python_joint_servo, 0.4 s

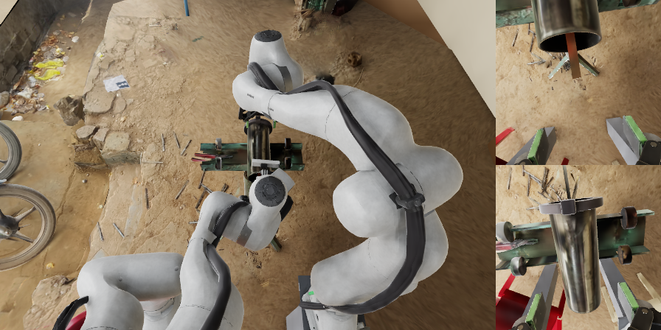R joints 8 0 17 -112 0 113 26, 504 -41 1085, 0 1 -100, 1 -100 -1, 87. L joints 4 -52 -69 -156 -45 137 -26, 266 -44 977, 37 0 -93, 1 -100 1, 88. Camera -160 12 1863, 54 -1 -84, 0 -100 1
right.servo_j([0.139, 0.001, 0.298, -1.960, 0.004, 1.964, 0.453])
right.gripper.move(0.087)
left.servo_j([0.077, -0.914, -1.197, -2.728, -0.778, 2.383, -0.454])
left.gripper.move(0.088)

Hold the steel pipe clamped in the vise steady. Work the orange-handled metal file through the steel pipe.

finish()
